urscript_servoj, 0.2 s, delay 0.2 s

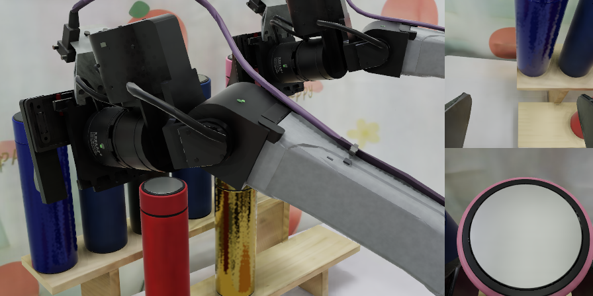R joints 36 85 91 -23 30 9, 403 -35 367, 96 8 -25, 9 -100 1, 64. L joints 31 49 72 -39 25 7, 258 307 371, 96 8 -25, 9 -100 1, 84. Camera -326 531 631, 76 -54 -36, -58 -81 0
servoj([0.6320, 1.4881, 1.5873, -0.3947, 0.5265, 0.1492]) # right
rq_move(68) # right
servoj([0.5347, 0.8557, 1.2510, -0.6798, 0.4328, 0.1166]) # left
rq_move(10) # left

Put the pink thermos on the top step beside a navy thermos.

servoj([0.6295, 1.5328, 1.5648, -0.3384, 0.5172, 0.1442]) # right
rq_move(188) # right
rq_move(9) # left
